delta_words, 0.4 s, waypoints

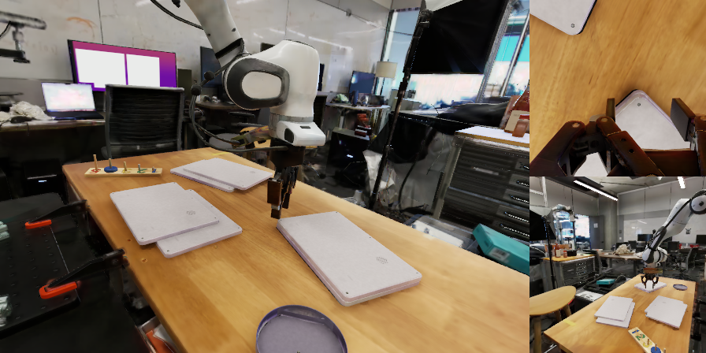R 60 287 572, 0 100 0, 37 0 93, 52. Camera 333, 3 34 94, 100 -8 0

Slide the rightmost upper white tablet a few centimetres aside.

R left 2 down 14 near 1 tipaway 0 close 1
